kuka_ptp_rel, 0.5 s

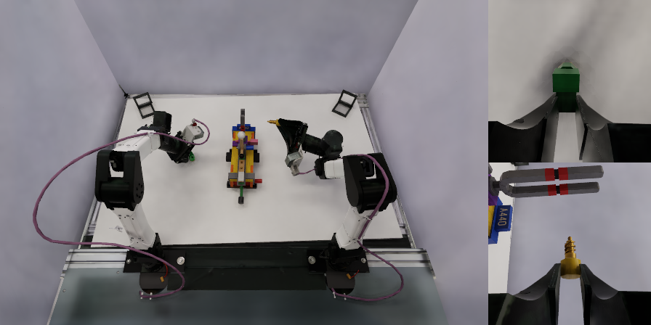R joints 7 105 42 74 -63 -80, 415 -124 211, 34 94 10, -4 -9 100, 21. L joints -3 107 70 -32 25 48, 392 238 41, 31 -44 -84, -82 -57 -1, 20. Camera -184 -1 961, 51 1 -86, 0 -100 -1

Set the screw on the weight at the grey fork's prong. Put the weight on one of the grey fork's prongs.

R: PTP_REL {A1 0.02, A2 0.50, A3 3.58, A4 -4.69, A5 -2.77, A6 -5.50}
R: GRIP(0.0)
L: PTP_REL {A1 -0.03, A2 -0.01, A3 0.02, A4 0.00, A5 -0.02, A6 -0.05}
L: GRIP(0.0)
